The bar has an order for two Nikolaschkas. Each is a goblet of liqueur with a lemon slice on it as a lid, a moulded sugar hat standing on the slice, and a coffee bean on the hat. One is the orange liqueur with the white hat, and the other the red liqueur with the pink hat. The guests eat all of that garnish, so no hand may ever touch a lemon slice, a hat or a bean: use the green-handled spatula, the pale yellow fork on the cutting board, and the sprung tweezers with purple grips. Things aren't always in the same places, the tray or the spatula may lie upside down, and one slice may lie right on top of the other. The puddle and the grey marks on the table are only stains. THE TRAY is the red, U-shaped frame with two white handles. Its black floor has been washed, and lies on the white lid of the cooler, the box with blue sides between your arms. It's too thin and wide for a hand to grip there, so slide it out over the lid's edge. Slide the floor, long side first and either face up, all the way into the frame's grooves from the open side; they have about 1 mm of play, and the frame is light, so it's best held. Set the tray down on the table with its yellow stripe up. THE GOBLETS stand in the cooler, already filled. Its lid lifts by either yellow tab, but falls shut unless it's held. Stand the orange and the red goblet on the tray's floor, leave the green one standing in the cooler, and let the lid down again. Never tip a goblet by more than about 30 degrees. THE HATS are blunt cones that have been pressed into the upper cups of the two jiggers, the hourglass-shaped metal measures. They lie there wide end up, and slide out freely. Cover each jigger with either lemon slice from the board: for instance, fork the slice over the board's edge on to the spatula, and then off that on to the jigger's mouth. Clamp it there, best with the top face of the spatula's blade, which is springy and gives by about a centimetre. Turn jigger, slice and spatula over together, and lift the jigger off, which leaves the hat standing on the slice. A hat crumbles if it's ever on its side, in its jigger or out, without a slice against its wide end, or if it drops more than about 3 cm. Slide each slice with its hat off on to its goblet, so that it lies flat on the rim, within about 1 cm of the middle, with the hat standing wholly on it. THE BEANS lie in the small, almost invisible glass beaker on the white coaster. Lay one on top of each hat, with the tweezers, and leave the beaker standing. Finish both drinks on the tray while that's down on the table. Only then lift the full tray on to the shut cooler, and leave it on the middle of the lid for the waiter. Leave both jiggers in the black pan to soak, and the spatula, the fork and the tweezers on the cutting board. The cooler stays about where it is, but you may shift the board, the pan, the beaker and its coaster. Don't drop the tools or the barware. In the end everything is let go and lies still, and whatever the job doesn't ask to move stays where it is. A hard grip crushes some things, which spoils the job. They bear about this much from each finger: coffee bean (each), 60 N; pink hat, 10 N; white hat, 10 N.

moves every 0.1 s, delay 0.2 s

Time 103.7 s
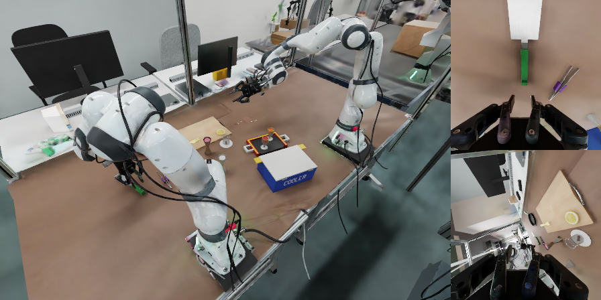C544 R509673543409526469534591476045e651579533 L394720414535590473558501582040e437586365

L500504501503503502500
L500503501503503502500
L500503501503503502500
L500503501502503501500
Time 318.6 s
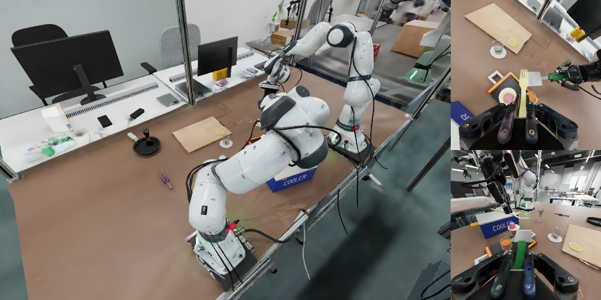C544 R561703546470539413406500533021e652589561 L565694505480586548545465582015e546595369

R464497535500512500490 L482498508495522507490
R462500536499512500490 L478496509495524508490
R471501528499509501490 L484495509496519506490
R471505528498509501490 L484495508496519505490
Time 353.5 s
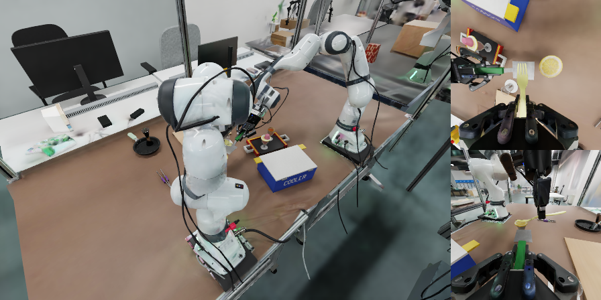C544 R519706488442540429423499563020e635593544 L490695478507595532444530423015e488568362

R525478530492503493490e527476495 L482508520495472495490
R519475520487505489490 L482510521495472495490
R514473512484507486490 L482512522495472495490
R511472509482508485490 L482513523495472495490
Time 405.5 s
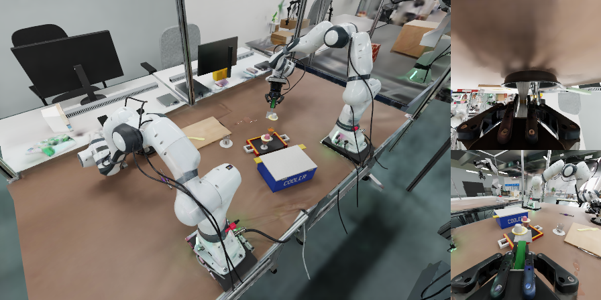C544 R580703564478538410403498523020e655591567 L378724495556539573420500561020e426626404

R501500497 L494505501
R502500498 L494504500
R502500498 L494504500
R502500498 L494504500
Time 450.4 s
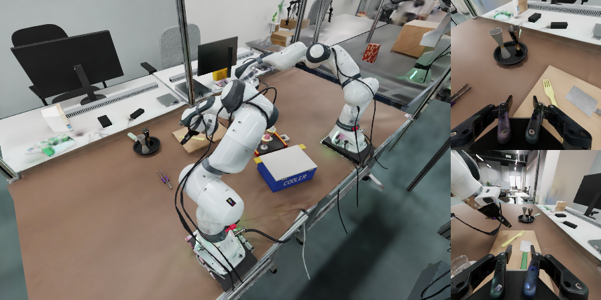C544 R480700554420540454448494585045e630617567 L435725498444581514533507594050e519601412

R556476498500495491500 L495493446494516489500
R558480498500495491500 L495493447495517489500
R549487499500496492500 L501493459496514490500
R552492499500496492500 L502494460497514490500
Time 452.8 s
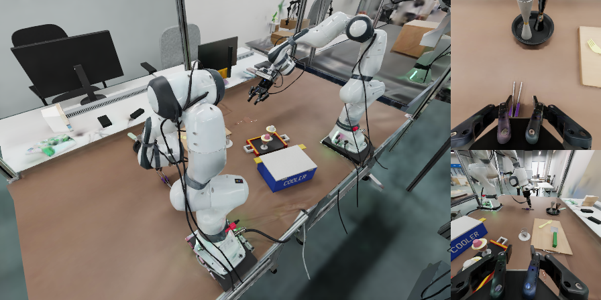C544 R543687551441553439428498569045e665577549 L418727448475594522572503569050e473575386

R531499505501500496500 L505487493501507500500
R529499506501500496500 L505487493501507500500
R528499506501500496500 L506488494500507500500
R528499506501500496500 L506488494501507500500
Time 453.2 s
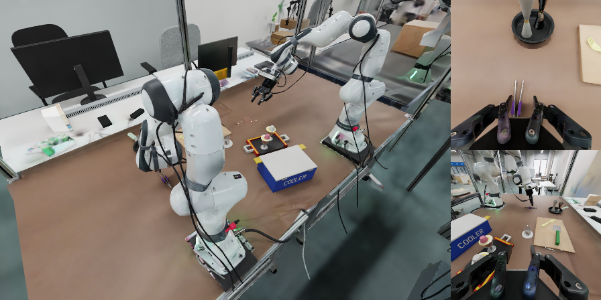C544 R548687550442554439426498568045e667575546 L417726446476594523574502568050e470575383

R528499506501500497500 L504488494500506500500
R525499506501501497500 L505488494500506501500
R522498507501501497500 L505488495500506501500
R519498507501502497500 L506488496500505501500
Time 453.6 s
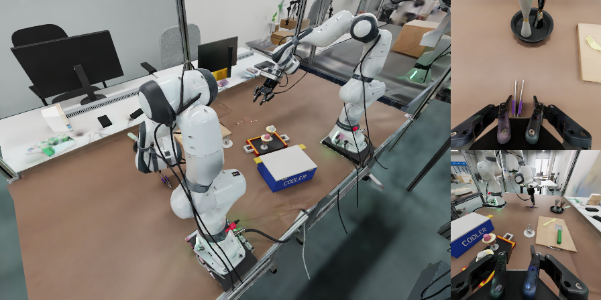C544 R551687550443554438425498567045e668575544 L417727446478595523575501567050e469574382

R517497506500502497500 L506488497500505501500
R517498506500502497500 L506488497500505501500
R516498506500502497500 L506488497500505501500
R516497507500502497500 L506487497500505501500
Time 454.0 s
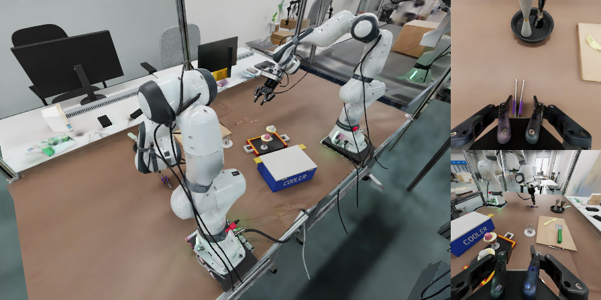C544 R551687550444555438425498566045e668574543 L417727446478595523575501567050e469574382

R516497507500502497500 L506488497500505501500
R516497507500502497500 L505488496500504501500
R516497507500502497500 L504490496500504501500
R516497507500502497500 L503491497500504501500
R514497506500502497500 L502492497500503501500
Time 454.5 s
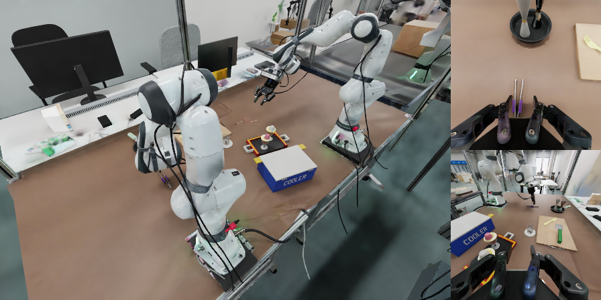C544 R552687550444555438425498567045e668574543 L418725445478594524576501565050e469574381

R510497503 L502492497500503501500
R505498501 L502492497500503501500
R502499499 L502492497500503501500
L502492497500503501500
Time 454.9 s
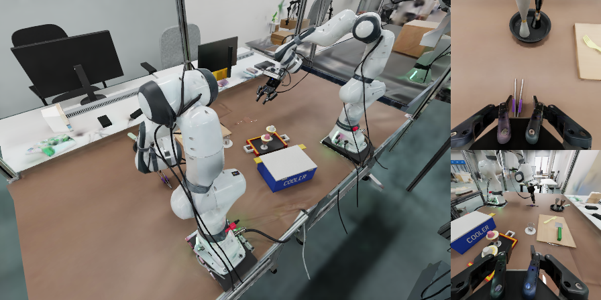C544 R555687552444556439426499567045e669573541 L418725445478595524576501565050e469574380

L502492498500503501500
L502492498
L502494498
L502496499
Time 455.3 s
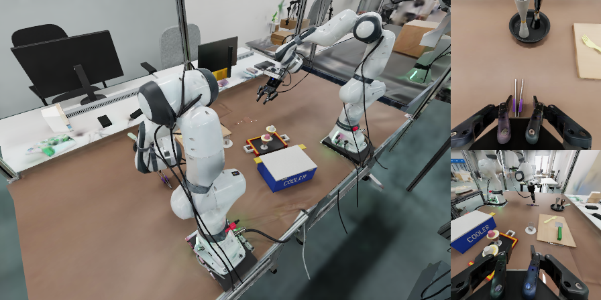C544 R556687552444556439426499567045e670573540 L418724445478594525577502564050e470573380

L502498499
L501498499
hold
hold
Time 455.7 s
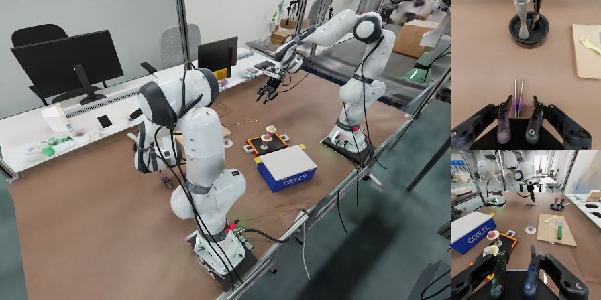C544 R556687552444556439427500568045e670573540 L418724445478594525577501564050e470573379

hold
hold
hold
hold
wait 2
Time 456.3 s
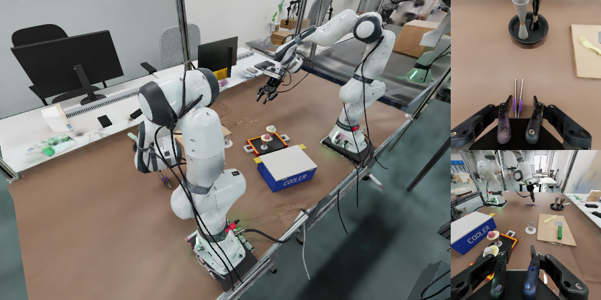C544 R556686552444556439427500568045e670573540 L419723445478594525578502563050e470573378

hold
R511500500501498500500 L498502494500502499500
R520500500 L496502489500503498500
R526500501501497499500 L494502486500504498500
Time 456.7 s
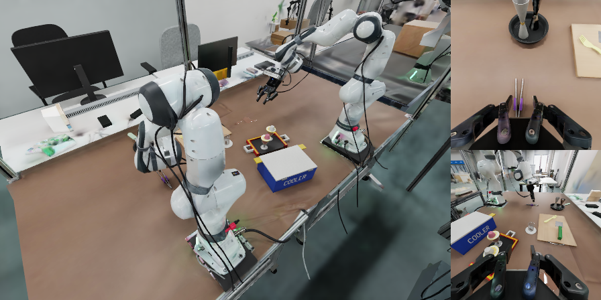C544 R556686552444556439426500567045e670573539 L419723444478594525578502563050e470572377

R526501502 L493501486500503498500
R520501503 L493504488
R513501502 L496507492500502499500
R509502502 L500510496
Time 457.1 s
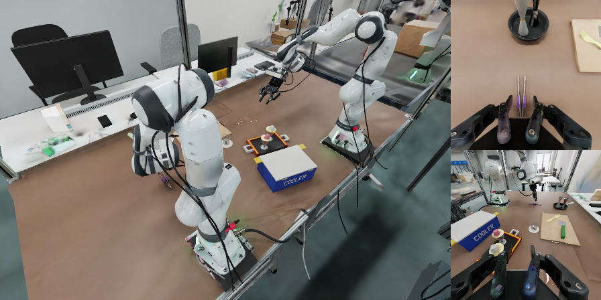C544 R561686551447557438425502566045e671572537 L417724440480595525580501560050e467572375

R507502502 L503509502
R506502502 L503511504
R505502503 L502513507
R505502503 L502515508503500498500
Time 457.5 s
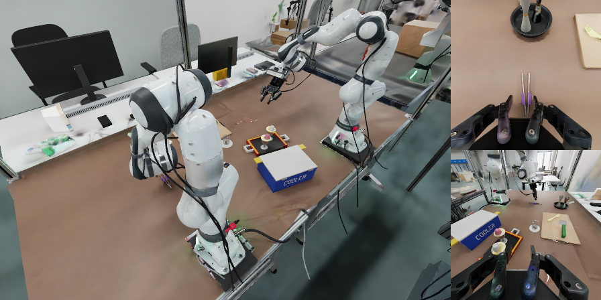C544 R562686551447558438425502566045e671572535 L416725437480595523581502559050e466572374

R505502503 L502517509503500498500
R505502503 L501517509503500498500
R505502503 L500515509503500498500
R505502502 L500513510503499499500
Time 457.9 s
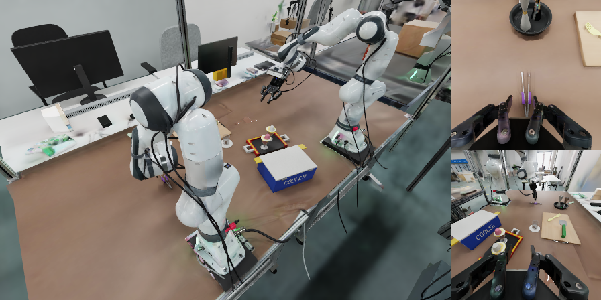C544 R562686551447558438425502566045e671572535 L417726437481595523582502558050e466573375

R504501502 L499511510503499499500
R502501501 L499510510503499499500
L499510510503499499500
L499510510503499499500
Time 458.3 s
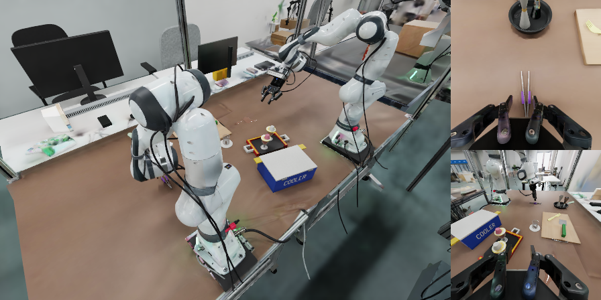C544 R563687552447557438425501566045e672572535 L417727436481595523582502558050e465573375

L499510510503499499500
L499510510503499499500
L499510510503499499500
L499510510503499499500
L499510508
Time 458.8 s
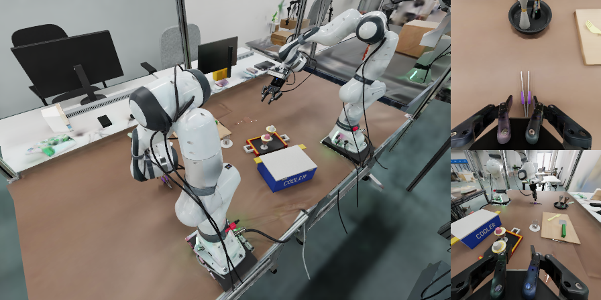C544 R563687552447557438424501565045e672572535 L417727437481595524582502558050e465574376

L499509506
L498506504
L497503503
L497501503
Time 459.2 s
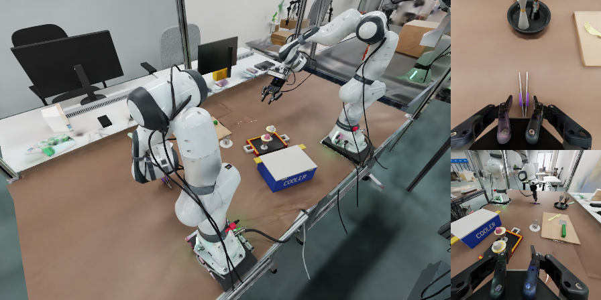C544 R563687552447557438424500565045e672572535 L417730438482595526581500558050e463575378

L497500503
L498500502
L498501502
L498501502
L498501502
L499501502
L499501502
L499501502
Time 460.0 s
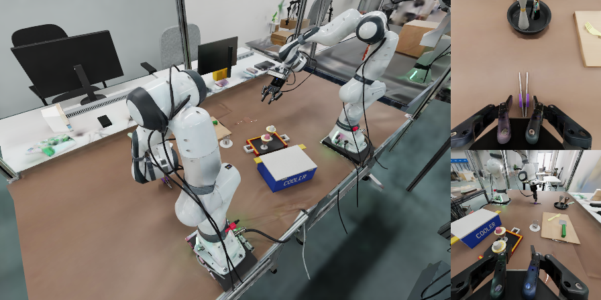C544 R563687552447557438424500565045e672572535 L417730438482595526581500558050e462575378

L499501502
L498500502
hold
hold
hold
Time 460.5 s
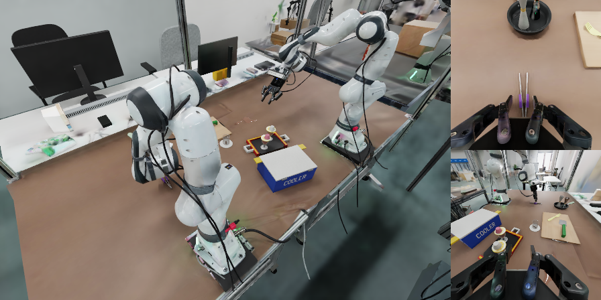C544 R563687552447557438424500565045e672572535 L417730439482595526581500558050e462575379

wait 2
L500508500
L501514499500499500500
L501514500
L502515500
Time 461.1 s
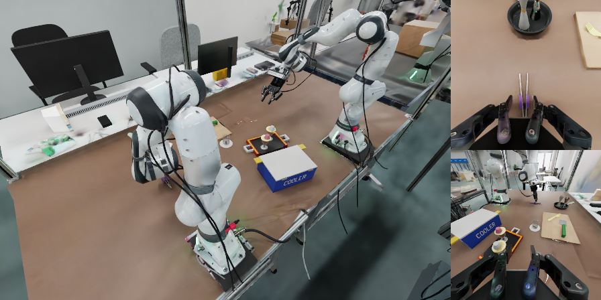C544 R563687552447557438424500565045e672572535 L416731439481595526581500559050e461576380

L501514501500499500500
L500512501
L499508501
L499507501
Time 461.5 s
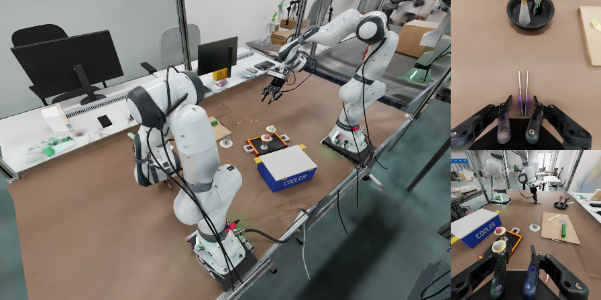C544 R563687552447557438424500565045e672572535 L417735439481595525580500560050e460578384

L499507500
L499505500
L500506500
L500506501
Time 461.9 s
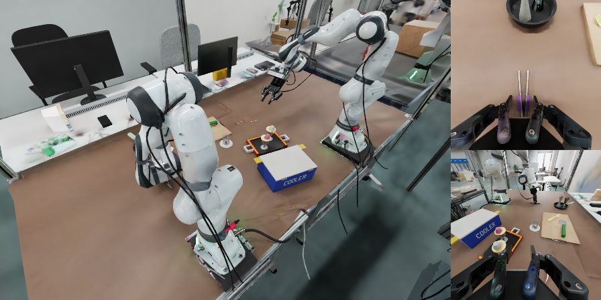C544 R563687552447557438424500565045e672572535 L417737439481595525580500560050e458580387

L500505501
L500503501
hold
hold
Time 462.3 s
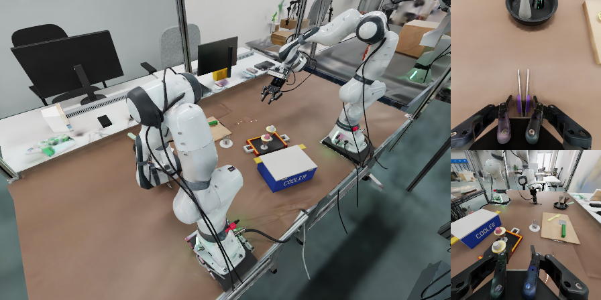C544 R563687552446557438424500566045e672572535 L417739439481595525580500560050e457581388

hold
hold
hold
hold
